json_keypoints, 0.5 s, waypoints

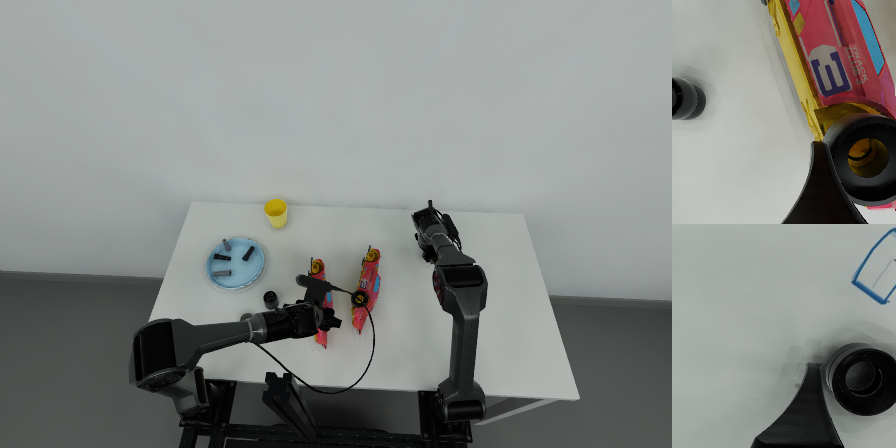R 461 -308 26, 7 -27 -96, -96 -28 1, 56. L 200 35 132, 40 -4 -92, -22 -97 -6, 47. Camera -134 -39 1023, 57 3 -82, 5 -100 -1
{"right": {"points": [452.4, -275.8, 141.6, 497.7, -297.2, 26.0, 424.3, -318.9, 26.6]}, "left": {"points": [152.5, 40.2, 241.9, 192.9, 3.1, 130.2, 207.7, 67.9, 133.9]}}

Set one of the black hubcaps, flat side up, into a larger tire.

{"right": {"points": [451.4, -275.9, 139.4, 496.7, -297.3, 24.0, 423.7, -318.6, 24.3]}, "left": {"points": [154.4, 40.3, 239.9, 196.2, 8.6, 128.5, 208.5, 62.6, 131.5]}}
